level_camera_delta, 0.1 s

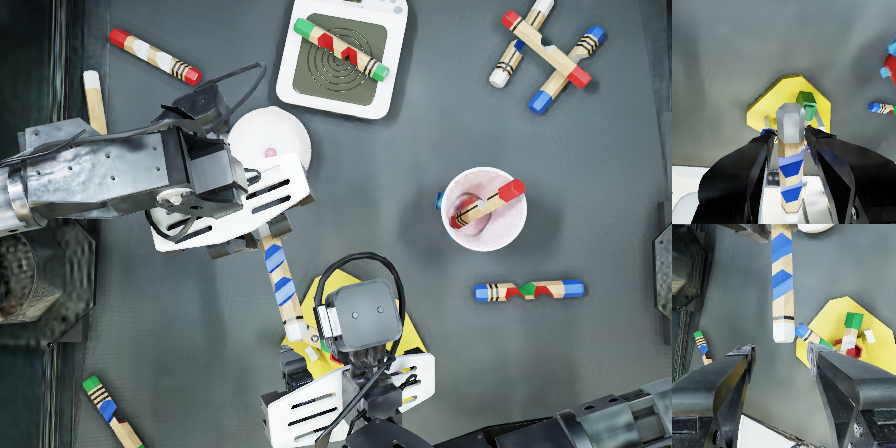R -61 619 -77, -47 81 37, 88 42 21, 38. L -111 668 34, 15 98 -15, 93 -9 34, 21. Camera 863, -5 100 7, 100 6 0

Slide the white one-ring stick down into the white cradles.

R499508502501499499501 L500500500500500500479
